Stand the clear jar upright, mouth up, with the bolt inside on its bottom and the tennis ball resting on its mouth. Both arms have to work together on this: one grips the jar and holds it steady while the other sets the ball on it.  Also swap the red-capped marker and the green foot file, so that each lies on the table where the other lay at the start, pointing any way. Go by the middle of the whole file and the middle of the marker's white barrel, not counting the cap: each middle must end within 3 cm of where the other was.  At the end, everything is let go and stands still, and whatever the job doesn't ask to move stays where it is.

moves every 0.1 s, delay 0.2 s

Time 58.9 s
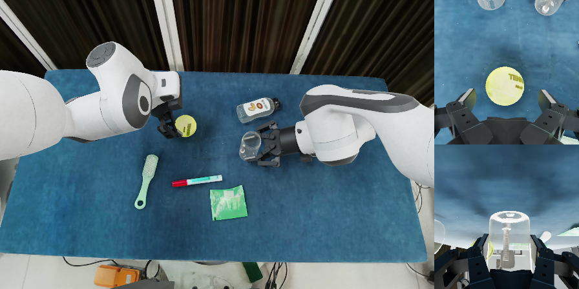C568 R520710326418557501499500400052e586582254 L472701344536593501507498400085e421568259

L505523506
L505521507
L505520508
L505519508
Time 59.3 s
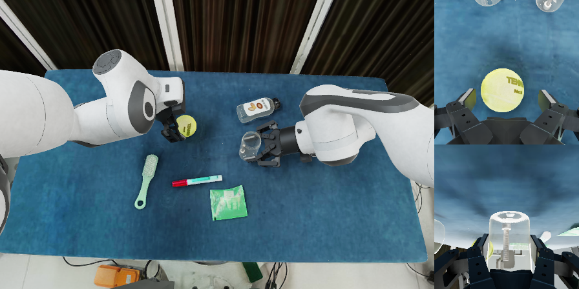C568 R520710326418557501499500400052e586582254 L473705344536593501507498400085e421570262

L505519509
L505520509
L504518509
L504517509
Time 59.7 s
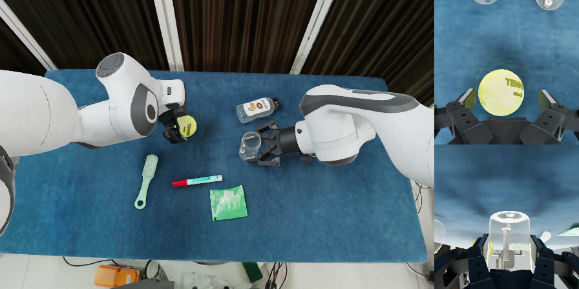C568 R520710326418557501499500400052e586582254 L474707343536593501507498400085e421571263

L503515509
L503514509
L503513509
L503513509
